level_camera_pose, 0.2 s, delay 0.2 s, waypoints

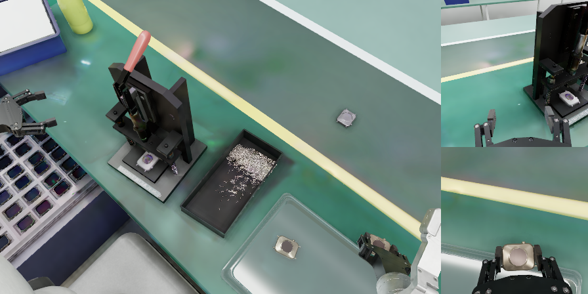R 316 632 99, 29 75 59, 89 1 -46, 46. L -366 533 356, 83 25 50, 52 -1 -86, 71. Camera 697, 0 89 45, 100 0 0
R579658275529575559589501454046 L408633339583525550552499414071

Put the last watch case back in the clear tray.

R568668260528577558590500456000
